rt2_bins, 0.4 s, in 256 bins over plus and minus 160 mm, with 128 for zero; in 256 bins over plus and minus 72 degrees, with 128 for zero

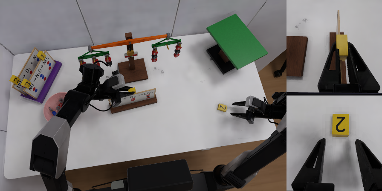R 263 -420 38, 35 68 -64, 89 -45 0, 41. L 367 22 171, 8 -86 -50, -100 -9 0, 14. Camera 84 16 944, 32 -5 -95, -15 -99 0

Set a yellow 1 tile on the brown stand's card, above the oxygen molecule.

0 128 128 128 128 128 128 145 127 128 120 128 128 128 255
